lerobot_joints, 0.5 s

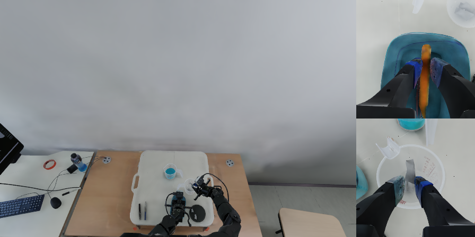R joints 42 28 -62 36 31 37 10, 397 -117 100, 51 63 -59, 78 -62 0, 11. L joints -12 8 40 59 -15 36 26, 312 -23 57, 64 -4 -76, -7 -100 -1, 10. Camera -88 14 1238, 70 -1 -72, 1 -100 3
{"right_j1.pos": 41.5, "right_j2.pos": 28.2, "right_j3.pos": -62.5, "right_j4.pos": 35.6, "right_j5.pos": 31.3, "right_j6.pos": 36.7, "right_j7.pos": 10.0, "right_grip.pos": 12, "left_j1.pos": -11.7, "left_j2.pos": 7.7, "left_j3.pos": 40.5, "left_j4.pos": 58.8, "left_j5.pos": -15.1, "left_j6.pos": 35.8, "left_j7.pos": 26.1, "left_grip.pos": 11}

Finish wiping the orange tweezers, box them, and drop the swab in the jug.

{"right_j1.pos": 42.8, "right_j2.pos": 28.1, "right_j3.pos": -66.2, "right_j4.pos": 35.6, "right_j5.pos": 34.4, "right_j6.pos": 35.4, "right_j7.pos": 9.8, "right_grip.pos": 0, "left_j1.pos": -11.7, "left_j2.pos": 7.7, "left_j3.pos": 40.0, "left_j4.pos": 58.1, "left_j5.pos": -15.5, "left_j6.pos": 35.1, "left_j7.pos": 25.3, "left_grip.pos": 0}
